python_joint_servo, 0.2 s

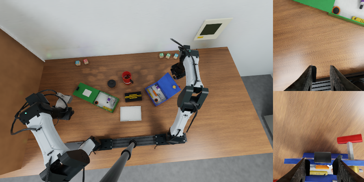R joints -12 126 118 -81 0 53, 422 -336 146, 1 0 -100, -91 -42 -1, 43. L joints 36 73 71 -79 10 48, 201 361 214, 20 -5 -98, -20 -98 1, 27. Camera 55 -27 896, 34 -2 -94, -8 -100 -1
right.servo_j([-0.206, 2.207, 2.068, -1.421, -0.007, 0.930])
right.gripper.move(0.043)
left.servo_j([0.634, 1.282, 1.243, -1.381, 0.166, 0.829])
left.gripper.move(0.027)

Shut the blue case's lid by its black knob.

right.servo_j([-0.205, 2.183, 2.002, -1.384, -0.005, 0.940])
right.gripper.move(0.044)
left.gripper.move(0.026)
